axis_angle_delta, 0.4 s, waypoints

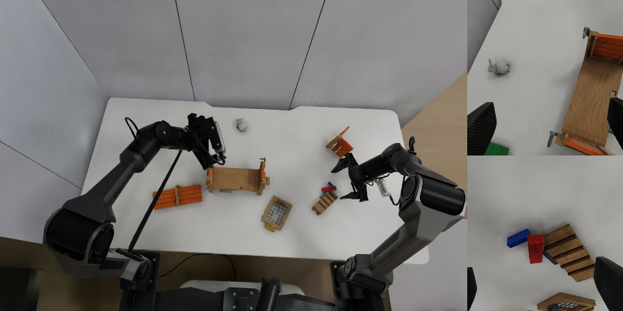R 292 -326 55, -6 41 -91, -98 -18 -2, 91. L 342 95 237, 32 -57 -76, -93 -34 -14, 91. Camera -32 36 968, 42 1 -91, 4 -100 1

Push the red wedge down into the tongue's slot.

right position: 0.2 -0.2 0.0; rotation: 0.27 -0.93 -0.27 0.6; gripper: 8.8
left position: 0.0 0.0 0.0; rotation: 0.21 0.51 -0.83 0.9; gripper: 9.2
